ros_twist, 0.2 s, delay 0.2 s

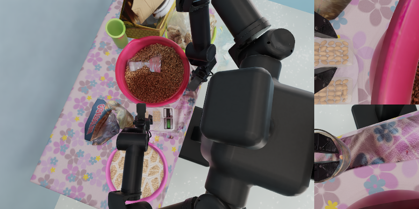R 87 -282 47, 0 0 -100, 96 -28 0, 14. L 316 43 44, 13 -34 -93, -94 -34 -1, 54. Camera 216 84 1027, 5 -14 -99, -94 -34 0

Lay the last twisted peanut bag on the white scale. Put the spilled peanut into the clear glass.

right_twist: {linear: {x: 0.002, y: 0.000, z: 0.064}, angular: {x: 0.00, y: 0.01, z: 0.01}}
right_gripper: {position: 0.011}
left_twist: {linear: {x: -0.004, y: 0.000, z: 0.022}, angular: {x: 0.01, y: 0.01, z: 0.00}}
left_gripper: {position: 0.063}
